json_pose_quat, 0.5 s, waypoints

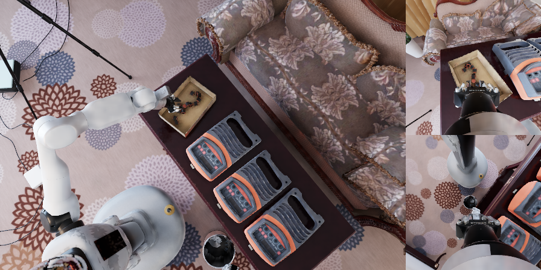R 417 -356 127, 1 0 -100, 77 64 1, 25. L 646 391 85, 49 -9 -87, -19 -98 0, 36. Camera 500 -24 1447, 11 16 -98, 84 -55 0
{"right": {"position": [0.417, -0.356, 0.127], "rotation": [0.006, 0.426, 0.905, 0.001], "gripper": 0.025}, "left": {"position": [0.646, 0.391, 0.085], "rotation": [0.023, 0.961, -0.092, 0.258], "gripper": 0.036}}

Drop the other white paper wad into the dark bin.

{"right": {"position": [0.384, -0.387, 0.071], "rotation": [0.000, 0.427, 0.904, 0.001], "gripper": 0.000}, "left": {"position": [0.646, 0.392, 0.085], "rotation": [0.021, 0.961, -0.092, 0.258]}}
